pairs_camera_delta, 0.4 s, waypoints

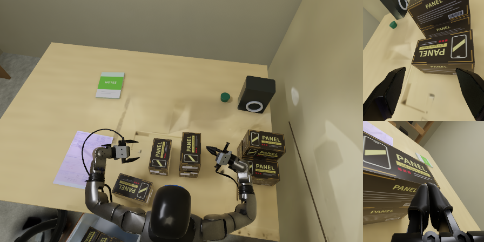R 122 124 1019, -85 -41 32, 38 -91 -15, 0. L -207 134 1023, 81 -2 58, 8 99 -7, 67. Camera 1121, 2 -53 -85

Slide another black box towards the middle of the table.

R: position x=+0 y=+0 z=+1 rotation rx=+0.0 ry=+0.1 rz=-0.1 | L: position x=-105 y=+90 z=+12 rotation rx=+4.8 ry=-16.8 rz=+9.4 grip=-1
